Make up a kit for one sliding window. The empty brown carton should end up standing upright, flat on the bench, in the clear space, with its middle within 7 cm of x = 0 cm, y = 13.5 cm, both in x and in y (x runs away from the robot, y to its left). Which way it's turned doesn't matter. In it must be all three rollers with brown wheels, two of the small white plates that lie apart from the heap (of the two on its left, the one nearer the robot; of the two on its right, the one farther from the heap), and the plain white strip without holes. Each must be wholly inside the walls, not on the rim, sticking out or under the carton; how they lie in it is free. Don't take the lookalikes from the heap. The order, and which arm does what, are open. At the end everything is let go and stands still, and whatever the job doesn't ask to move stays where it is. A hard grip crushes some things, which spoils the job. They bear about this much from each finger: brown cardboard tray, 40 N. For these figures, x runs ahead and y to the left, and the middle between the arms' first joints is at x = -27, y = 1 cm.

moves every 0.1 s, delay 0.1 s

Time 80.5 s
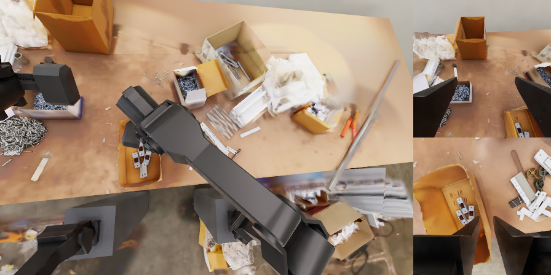C574 R493631280490599510597512480020 L434588305498563577600500503086

R563505545498523498500
R570506541497524498500
R576506535496525498500
R580505528496525499500
R581504519497524499500
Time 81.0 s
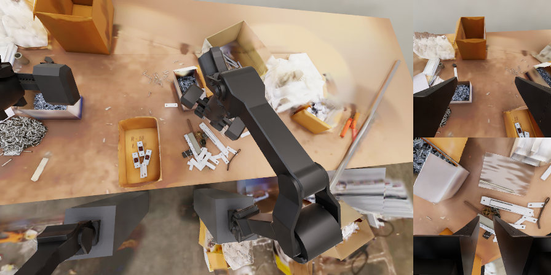C574 R527633300497600508581507442020 L434588305498563577600500503086

R579504511497523500500
R574505503497522500500
R567504497498520500500
R557504493498517500500
R547503491498514500500
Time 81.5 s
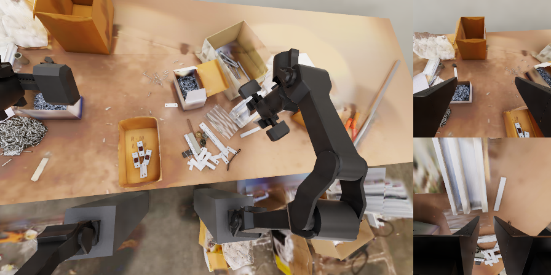C574 R564635303500600503553503415020 L434588305498563577600500503086

R534502493498510501500
R520501495499506501500
R507500499
hold
hold
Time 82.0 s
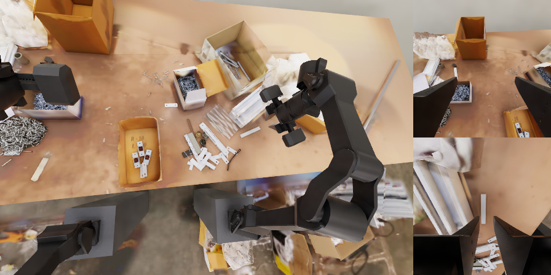C574 R576636300499600501542501409020 L434588305498563577600500503086

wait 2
R501511501
R501535503
R500555502
R499548500
R499522499
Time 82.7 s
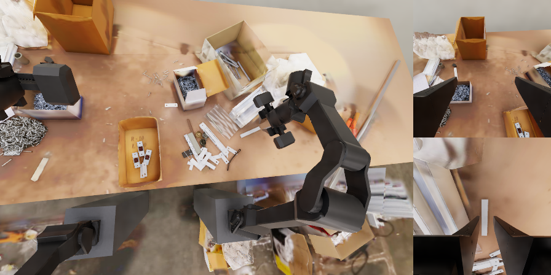C574 R576651301499600502542502409020 L434588305498563577600500503086

R499504500
hold
hold
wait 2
R500504501
R501514502
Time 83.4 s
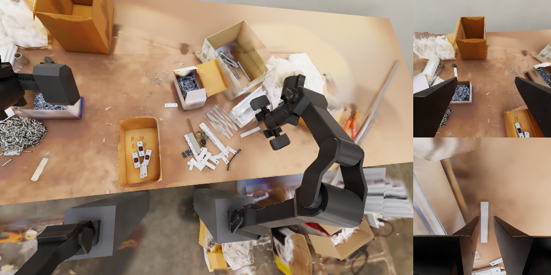C574 R576654300499600501542502409020 L434588305498563577600500503086

R500517501
R499511500
R500503500
hold
hold
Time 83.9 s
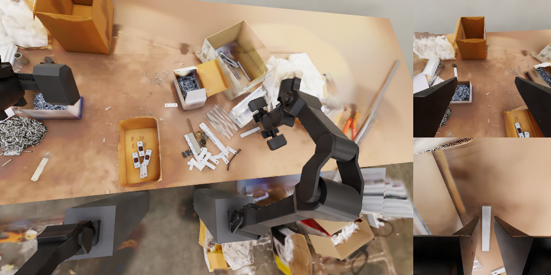C574 R576658301499600501542502409020 L434588305498563577600500503086

hold
R500502500
R500504500
R500504499
R500503499
R500503499
R500503500
R500503500
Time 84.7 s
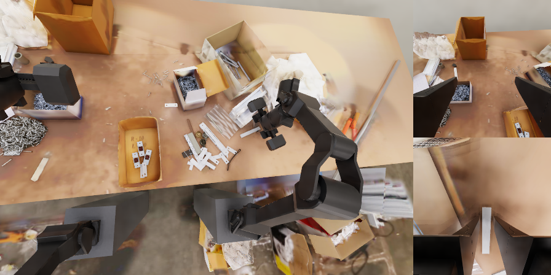C574 R576660301499600501542502409020 L434588305498563577600500503086

R499503499
R500500500
R500500500
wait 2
R500501500500500500495
R500502500500500500495
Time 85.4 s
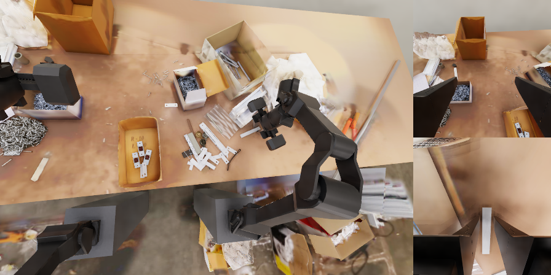C574 R576660301499600501542502409019 L434588305498563577600500503086

R500501500500500500490
R499501500500500500495
hold
hold
hold
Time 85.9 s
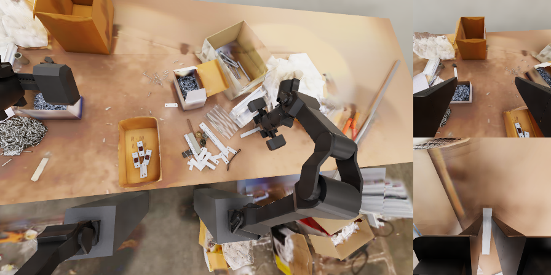C574 R576660301499600501542501409010 L434588305498563577600500503086

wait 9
R498495499
R497489498
R491480497501497500500
R485474496501495500500
R474471493500490500500
R466470491500487500500
R460470488500484499500
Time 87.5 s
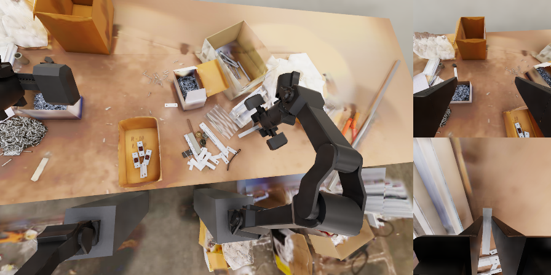C574 R568649299499600501550502413010 L434588305498563577600500503086

R458470488500484499500
R458470488500484500500
R458470488500484500500
R458471487500484500500
R458470487500484499500
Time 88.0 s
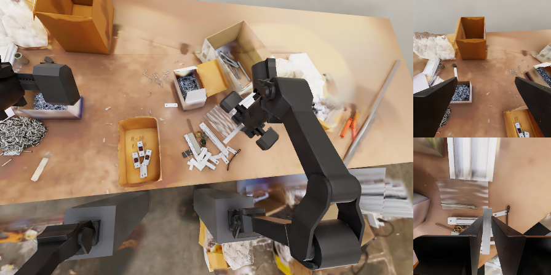C574 R547634293499600501572501431010 L434588305498563577600500503086

R476482493500491500500
R492493497
hold
hold
hold
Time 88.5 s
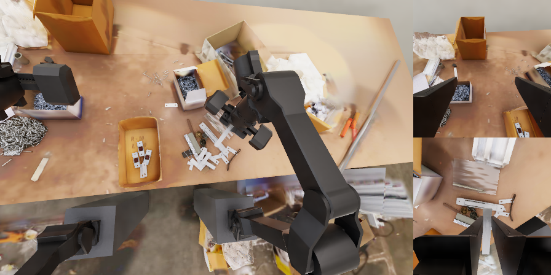C574 R539628291499600501579502439010 L434588305498563577600500503086

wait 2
R495500500501497500500
R478500502503491500500
R456500502506483501500
R436499499508476502500
R423498492509472504500
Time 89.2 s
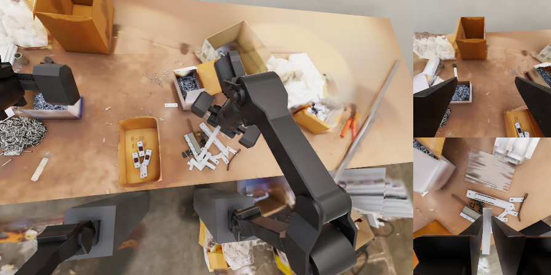C574 R527628291497600506588505453010 L434588305498563577600500503086

R417497482509470505500
R420496473509471505500
R429496468508473505500
R444497470506479505500
R466498480503487504500
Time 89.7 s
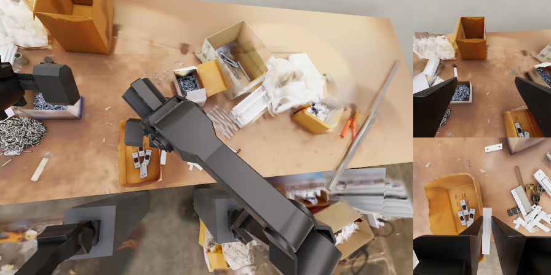C574 R489627279483597515599517501010 L434588305498563577600500503086

R487499492501495501500
R497500499
hold
hold
hold
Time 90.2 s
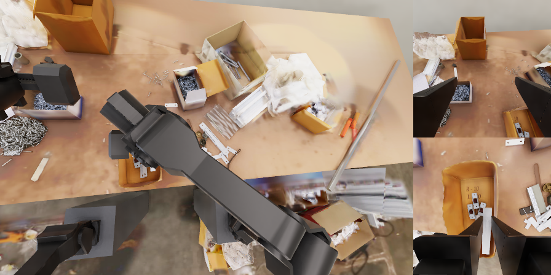C574 R483626276481597516598518509010 L434588305498563577600500503086

hold
R497505500499500499500
R490519499496500496500
R482537498493500492500
R477550496491500489500
R479554494490500488500
R483549492492500490500
